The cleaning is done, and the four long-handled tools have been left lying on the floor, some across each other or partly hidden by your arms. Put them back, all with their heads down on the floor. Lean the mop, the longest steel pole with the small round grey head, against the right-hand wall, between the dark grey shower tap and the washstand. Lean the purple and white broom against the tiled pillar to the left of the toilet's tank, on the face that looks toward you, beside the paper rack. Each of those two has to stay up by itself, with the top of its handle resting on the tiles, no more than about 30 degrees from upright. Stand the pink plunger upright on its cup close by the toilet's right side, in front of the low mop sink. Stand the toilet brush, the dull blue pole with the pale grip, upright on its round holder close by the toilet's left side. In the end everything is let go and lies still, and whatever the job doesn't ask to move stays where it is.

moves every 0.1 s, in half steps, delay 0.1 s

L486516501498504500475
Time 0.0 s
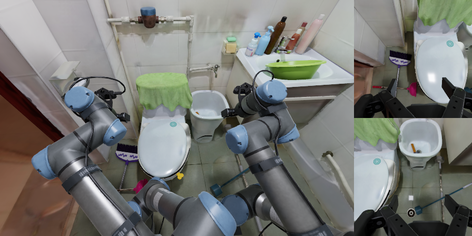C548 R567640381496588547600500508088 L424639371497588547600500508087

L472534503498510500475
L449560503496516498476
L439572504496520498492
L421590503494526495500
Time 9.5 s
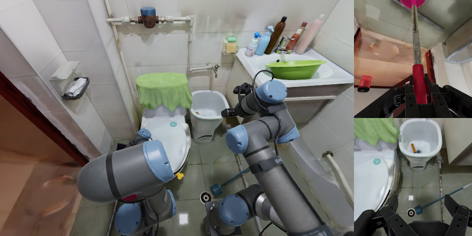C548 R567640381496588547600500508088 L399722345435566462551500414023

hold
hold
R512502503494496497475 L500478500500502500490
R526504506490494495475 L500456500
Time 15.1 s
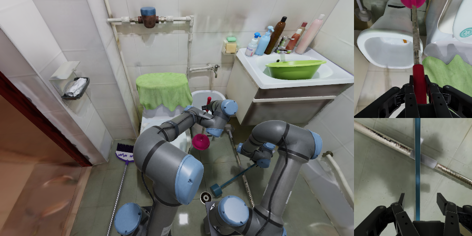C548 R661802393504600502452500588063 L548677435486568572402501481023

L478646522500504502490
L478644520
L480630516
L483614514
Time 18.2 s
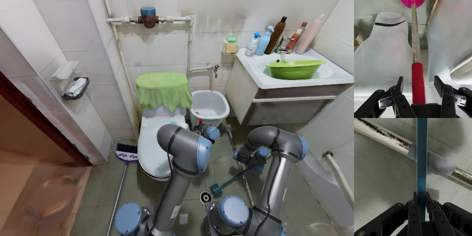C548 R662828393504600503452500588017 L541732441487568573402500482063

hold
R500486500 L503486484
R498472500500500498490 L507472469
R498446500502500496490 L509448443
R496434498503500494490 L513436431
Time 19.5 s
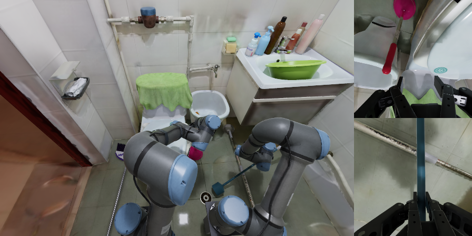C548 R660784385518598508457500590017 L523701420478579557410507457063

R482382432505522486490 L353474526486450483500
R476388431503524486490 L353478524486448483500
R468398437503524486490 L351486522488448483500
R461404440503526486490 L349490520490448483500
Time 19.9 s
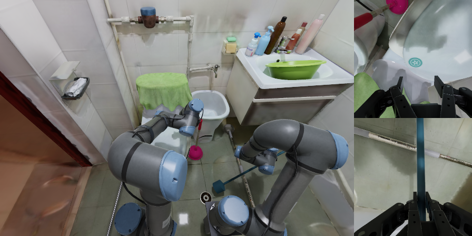C548 R657762373527596509470500595017 L497696425472587541429510430063

R450416451503526486490 L348498514494446483500
R444424459503526486490 L348502510493446485500
R438432476504522482490 L349510504495444485500
R433434484502522480490 L349514502495446485500
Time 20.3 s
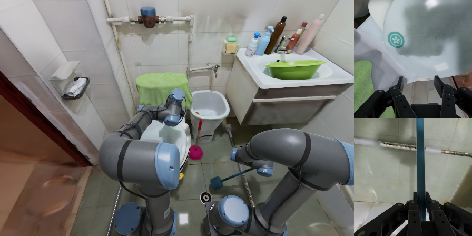C548 R648747365537593505485500599017 L469696427469592526457511410063

R434438500501518472490 L350522496497444486500
R435440506501518468490 L352526492497446488500
R438448516501512464490 L355538486499444488500
R440452520501510464490 L357546482499444488500
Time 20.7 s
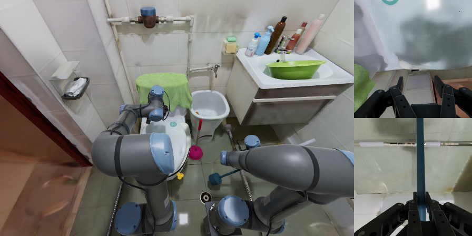C548 R636736364553585501497500600017 L443700427470594514491512401063

R447462525501506468490 L362560475499444488500
R453466526501504472490 L366568469499444488500
R464476523500502480490 L377582460501444488500
R468480519500500484490 L386590457501444488500
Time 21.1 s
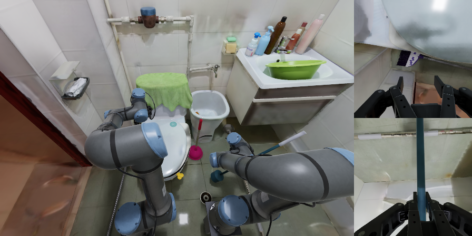C548 R627729368568573499501500600017 L418710422474597505526511404063

R483490510501500490490 L400606452501446490500
R491494505 L408614449501448490500
L423622446501450490500
L427624443501450488500
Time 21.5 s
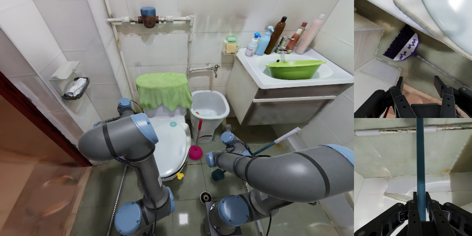C548 R624727370572569499502500600017 L400728414480598498557510418063

L437626442501452488500
L440628438503452490500
L448630435503454490500
L450630431503454492500
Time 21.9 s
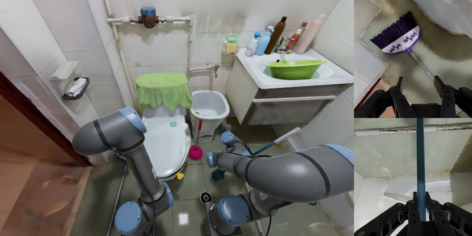C548 R624727370572569499501500600017 L388750404488599495579507439063

L458630430503454490500
L460630430505454492500
L467634429505456492500
L469634429507458493500
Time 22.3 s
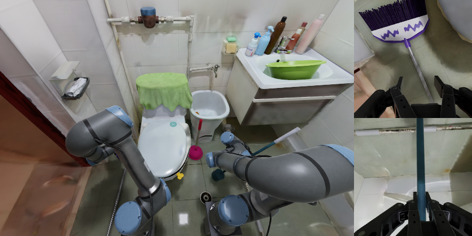C548 R624727370572569499501500600017 L380773392494600495593504464063

L476634431507460493500
L478632436507462495500
L487622447504468496500
L490610457504476496500
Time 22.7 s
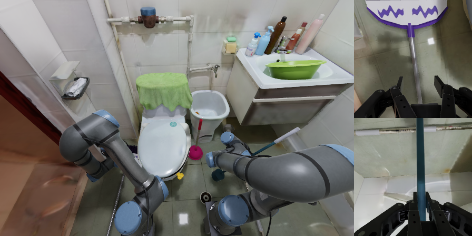C548 R624727370572569499501500600017 L375797381499600499599501488063

L497588472502484496500
L496572482502490498500
L499540490
L501518494
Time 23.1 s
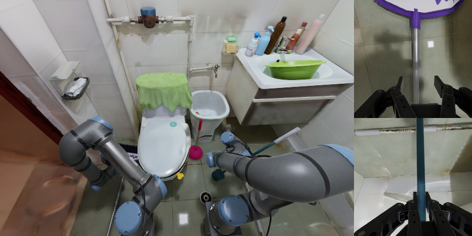C548 R624727370572569499501500600017 L374812376500600501600500498063

hold
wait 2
L502520498
L502538500
L500566502
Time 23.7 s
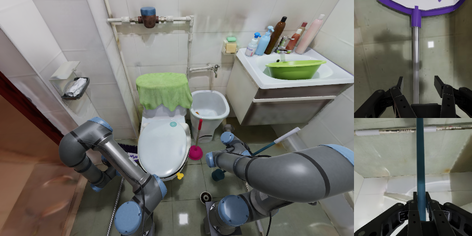C548 R624727370572569499501500600017 L374815375500600501600500498063

L500578502
L502586502
L502582500
L500568502
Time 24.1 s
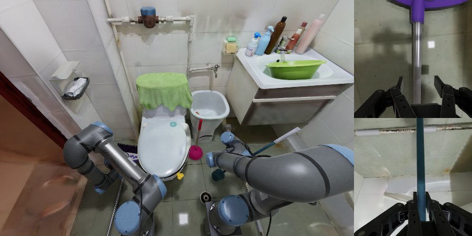C548 R624727370572569499501500600017 L374828375500600501600500498063

L500556500
L500542500
L502538500
L500520500500500500460
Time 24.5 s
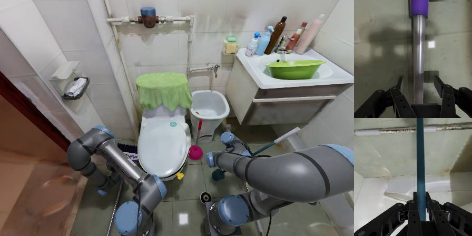C548 R624727370572569499501500600017 L374838376500600501600500498063

L500508500500500500460
L500496500500500500460
L498494502500500500460
L498494502500500500468
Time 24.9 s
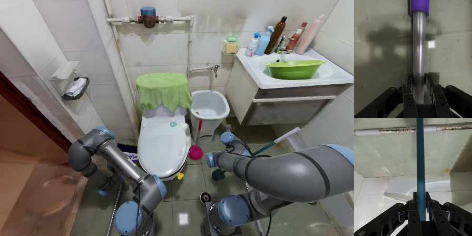C548 R624727370572569499501500600017 L375840375500600501600500498026

L498496502500500500479
L500498502500500502479
L500498502500500502479
L498488502
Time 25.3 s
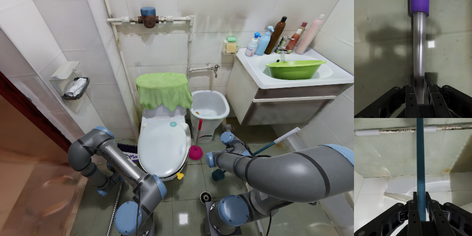C548 R624727370572569499501500600017 L375839376500600501600500498021

L498478500
L498456500498500502490
L498444498496500504490
L498418498495500506490
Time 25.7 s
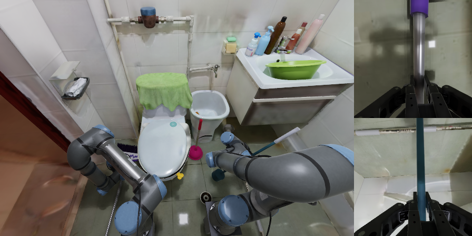C548 R624727370572569499501500600017 L374835376499600500600501498021

L496404498495502506490
L484386498493506507490
L472380499493512507490
L454378500493520509490
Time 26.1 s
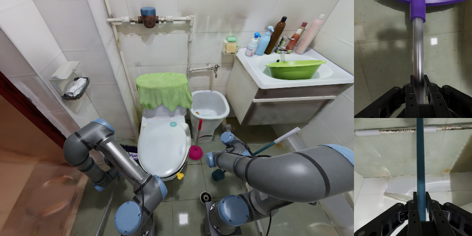C548 R624727370572569499501500600017 L373817375496600496600504496021

L444378499493526507490
L432386500493530509490
L430390499493534507490
L432398502493538507490
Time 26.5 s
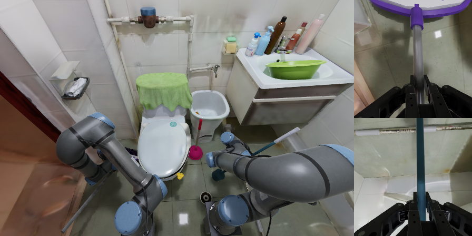C548 R624727370572569499501500600017 L363796375490599493598508480021

L436402502493542507490
L447410503493542509490
L458416500491542511490
L475424492480540518490
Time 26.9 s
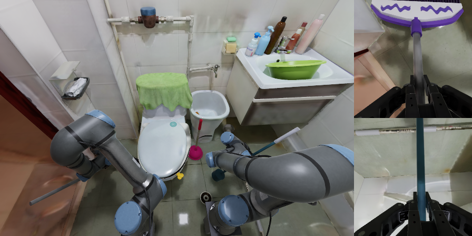C548 R624727370572569499501500600017 L353779375483598492589512455021

L489432485469540525490
L510442475465536533490
L523448470467534535490
L540444458469528535490
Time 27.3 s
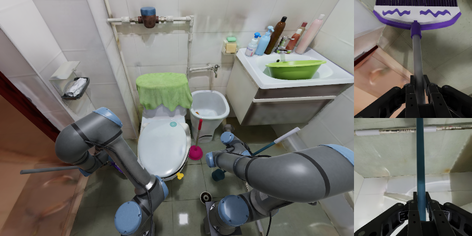C548 R624727370572569499501500600017 L351767372465592481573514433020

L549438450471524535490
L553434447475516532490
L553438451479512530490
L544448462484506523490
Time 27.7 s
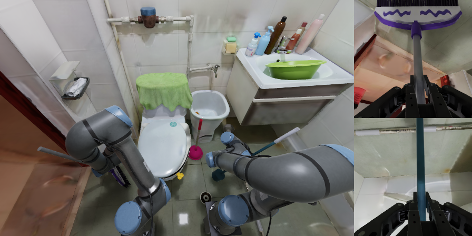C548 R624727370572569499501500600017 L360757363444578472560515421020

L537458467486504519490
L520476484493500509490
L509488493
hold
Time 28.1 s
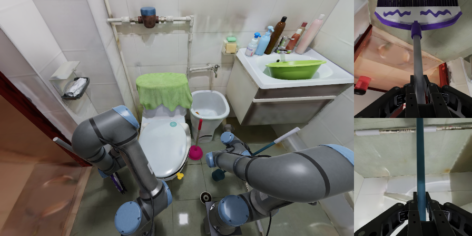C548 R624727370572569499501500600017 L366750358436570468557515419020

hold
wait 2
L489488505500506502490
L479474508500512502490
L467458513500520502490
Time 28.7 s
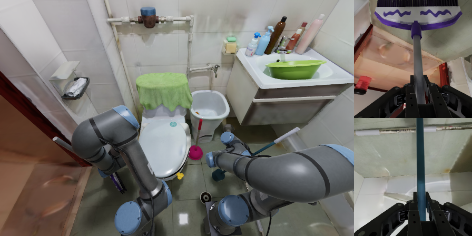C548 R624727370572569499501500600017 L365749358435570469555515418020

L462450517500526502490
L460444524500534504490
L461444530499542506490
L467450535499548506490
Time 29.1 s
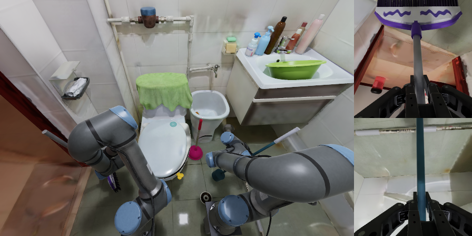C548 R624727370572569499501500600017 L358740362430568481540516410020

L470458537497552506490
L478468542497554506490
L482474544497558506490
L490484543498560504490
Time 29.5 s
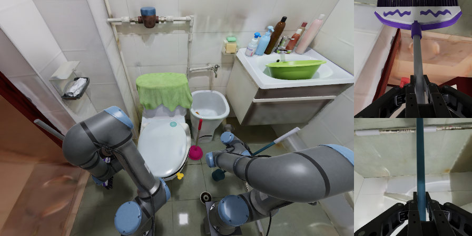C548 R624727370572569499501500600017 L353732369425565505508516402020

L494492542498562502490
L500498542500560500490
L502502540500560500490
L506506539500560500490
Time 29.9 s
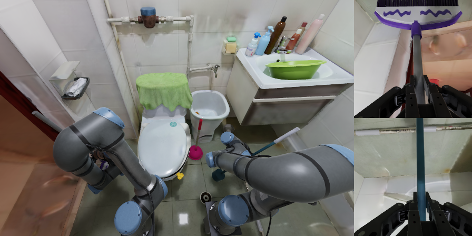C548 R624727370572569499501500600017 L352730377431564532471516406020

L509510535500562500490
L511514535500562500490
L513516531500562500490
L515520530500560500490
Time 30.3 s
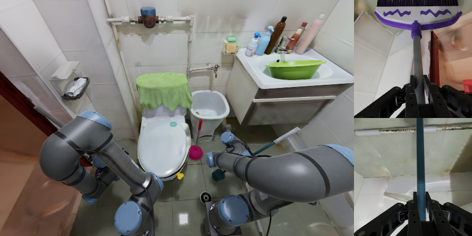C548 R624727370572569499501500600017 L353732384448564556437516424020

L515520528500560500490
L517524528500560500490
L520526526500560500490
L522528524500558500490
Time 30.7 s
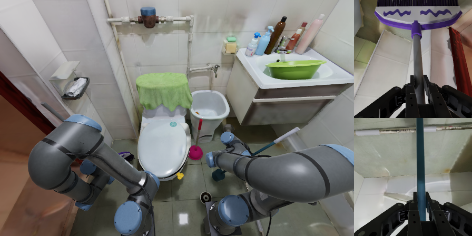C548 R624727370572569499501500600017 L356736389473564571413516453020

L522532524498556500490
L524532524496554502490
L524530524494554501490
L527530529492554503490
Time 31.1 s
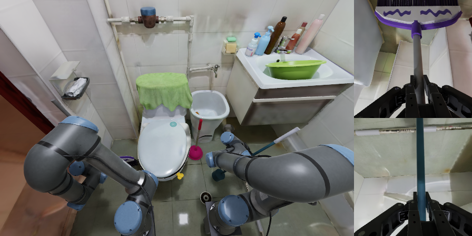C548 R624727370572569499501500600017 L361741393499566575402515485020

L529530533492554503490
L534526545492548503490
L535522554490544501490
L530516561492530497490
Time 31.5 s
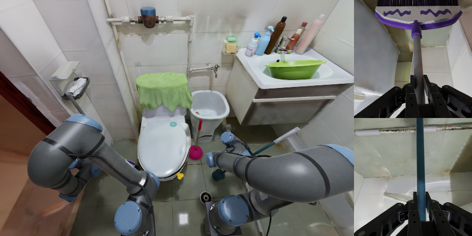C548 R624727370572569499501500600017 L366746400521570568402513516020

L520510560497522494490
L511506537501508494490
L506502517
L502504500
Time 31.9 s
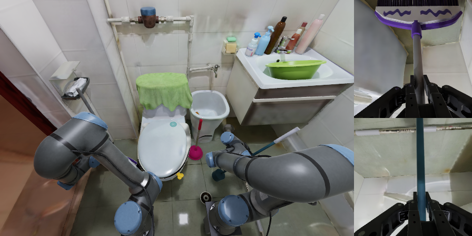C548 R624727370572569499501500600017 L369748409530571564405516528020

L502502500
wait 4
L504514516494500501490
L509528535488500503490
L514548562479502506490
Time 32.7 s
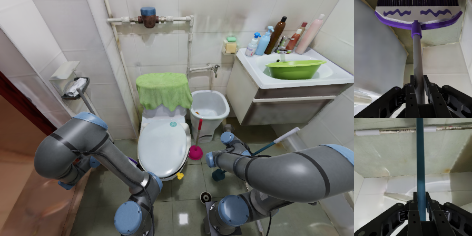C548 R624727370572569499501500600017 L370749410530572563405516527020

L517558572477502506490
L519558574475502506490
L518552566477500506490
L512536547482500504490
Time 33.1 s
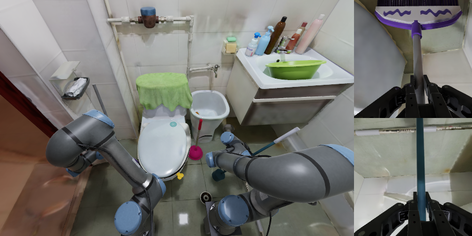C548 R624727370572569499501500600017 L372758422528581552405517526020

L509528535488500503490
L506518523490500501490
L506516521492500501490
L504514516492500503490
